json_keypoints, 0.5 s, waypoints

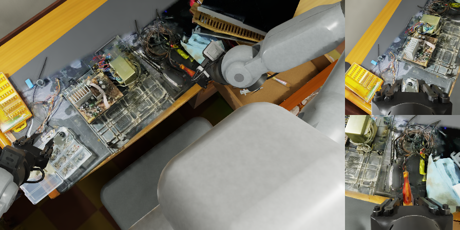R 324 -242 58, 33 14 -93, 27 -96 -5, 20. L 399 197 202, 34 -39 -86, -87 -47 -13, 31. Camera 97 18 1266, 14 -11 -98, -61 -80 0
{"right": {"points": [283.6, -259.3, 170.0, 318.5, -223.0, 59.3, 329.0, -261.2, 57.2]}, "left": {"points": [358.0, 242.8, 304.7, 376.4, 184.5, 198.3, 421.1, 208.6, 205.2]}}

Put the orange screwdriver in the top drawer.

{"right": {"points": [140.9, -342.4, 134.8, 178.8, -312.6, 24.4, 182.7, -332.1, 22.3]}, "left": {"points": [357.8, 242.7, 304.6, 376.1, 184.3, 198.2, 421.2, 208.6, 205.2]}}
